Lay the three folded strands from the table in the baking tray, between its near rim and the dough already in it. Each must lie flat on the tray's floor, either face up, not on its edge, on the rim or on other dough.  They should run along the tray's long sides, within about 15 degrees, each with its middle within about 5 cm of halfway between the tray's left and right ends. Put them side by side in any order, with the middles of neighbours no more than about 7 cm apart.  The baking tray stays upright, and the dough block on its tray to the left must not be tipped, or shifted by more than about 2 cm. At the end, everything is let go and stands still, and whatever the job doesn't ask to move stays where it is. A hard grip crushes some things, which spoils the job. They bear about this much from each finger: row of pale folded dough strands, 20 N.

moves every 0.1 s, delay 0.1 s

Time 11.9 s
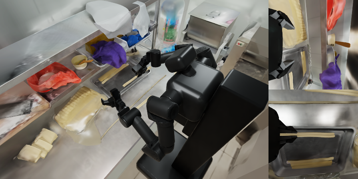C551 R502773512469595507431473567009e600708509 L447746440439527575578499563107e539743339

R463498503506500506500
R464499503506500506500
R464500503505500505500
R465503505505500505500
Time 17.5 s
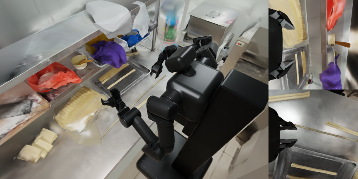C551 R542774511478597495412482544035e634692512 L447746440439527575578499563107e539743339

R537502497498496495500
R537502496497496495500
R538502497497496495500
R538502497498496495500
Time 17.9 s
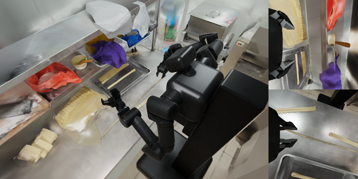C551 R556775511484598491409489539035e642684510 L447746440439527575578499563107e539743339

R538503497498496495500
R538505496497497496500
R538506497497497496500
R538510498498497496500
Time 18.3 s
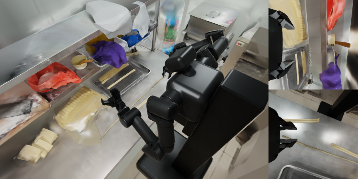C551 R570775510489599487406494534035e649677508 L447746440439527575578499563107e539743339

R533513499499498496500
R523510499499499497500
R517511498
R515513499
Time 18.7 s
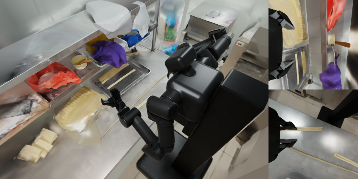C551 R580779510493599485405498532035e652673506 L447746440439527575578499563107e539743339

R515513498499499498500
R512511499
R509509499
R508508498
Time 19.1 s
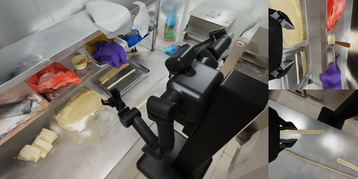C551 R584783510494599484405499531035e652673506 L447746440439527575578499563107e539743339

R506507498
R506507498
R505507498
R506507498
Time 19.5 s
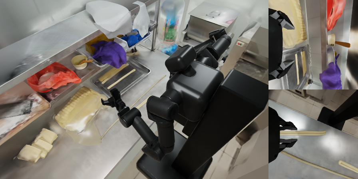C551 R586786510494599484405499531035e652674506 L447746440439527575578499563107e539743339

R505505499
R503503499
R502501499
R502501498
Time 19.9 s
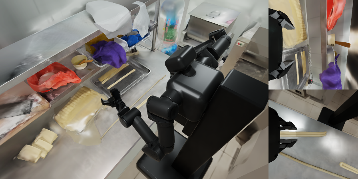C551 R587787510494599484405499531035e652674506 L447746440439527575578499563107e539743339

R502501499
R502501499
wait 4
R501500502
R501501505
R501501507
R500501507
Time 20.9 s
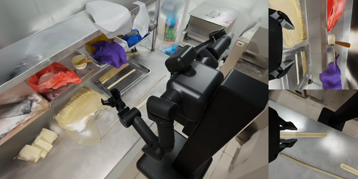C551 R588787510495599484405500531035e652674506 L447746440439527575578499563107e539743339

R500501507
R500501506
R499501506
R499502506
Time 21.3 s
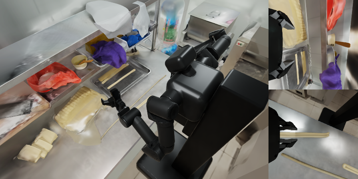C551 R588788512495599484405500531035e652675506 L447746440439527575578499563107e539743339

R500501506
R500501506
R500501507
R499501506
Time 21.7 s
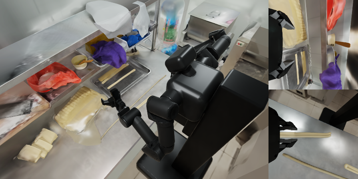C551 R589789514495599484405500531035e652675506 L447746440439527575578499563107e539743339

R499503503
R498505501
R498507501
R499505500
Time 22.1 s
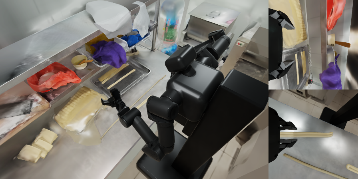C551 R589790516495599484405500531035e651676506 L447746440439527575578499563107e539743339

R499502500
hold
hold
R499501500500501500495
R499502500500501500495
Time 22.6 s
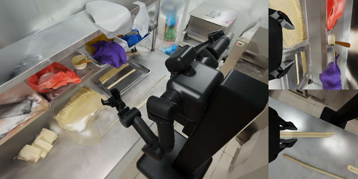C551 R589791516495599484405500531034e651677507 L447746440439527575578499563107e539743339

R499502500500501500490
R500501500500500500490
R500501500500500500490
R500501500500500500490
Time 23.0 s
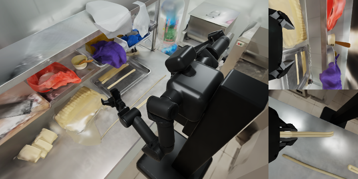C551 R589791515495599484405500531023e651677507 L447746440439527575578499563107e539743339

R500500500500500500490
R500500500500500500491
R500500500500500500492
R500500500500500500494
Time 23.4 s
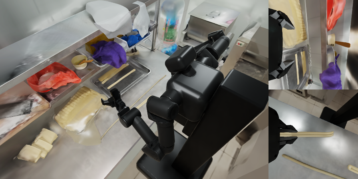C551 R589791515495599484405500531016e651677507 L447746440439527575578499563107e539743339

R500492500500500500495
R500484500500500500495
R499470502500500500505
R498461503
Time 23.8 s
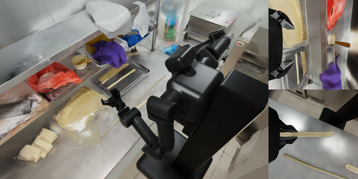C551 R589787515495598483405501531016e652674506 L447746440439527575578499563107e539743339

R497473503
R498490501
R499498500
hold
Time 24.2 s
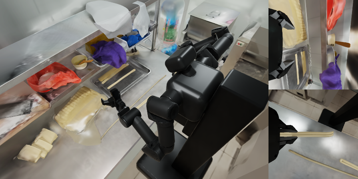C551 R589780515495599484405500531016e654669505 L447746440439527575578499563107e539743339

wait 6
R494497499501501501500
R488493499
R476489498501502502500
R468487498502503503500
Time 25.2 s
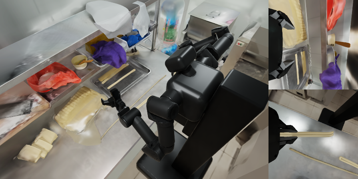C551 R586777515494599485405499533016e653669505 L447746440439527575578499563107e539743339

R463488496502503504500
R462491496502504504500
R462494495502504504500
R462496495502503504500
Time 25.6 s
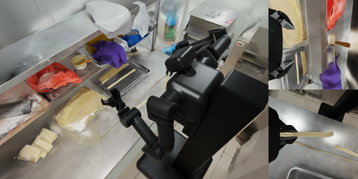C551 R572773515489599489408494538016e650674507 L447746440439527575578499563107e539743339

R462498496502503504500
R461499496502504505500
R461500496502504504500
R461500496502503504500
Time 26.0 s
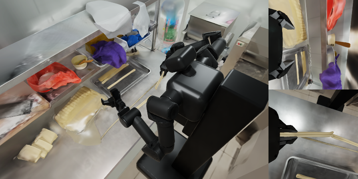C551 R558773513483598492411488543016e644682510 L447746440439527575578499563107e539743339

R461499496502503504500
R462499498502504504500
R462499497502504504500
R462500497502504504500
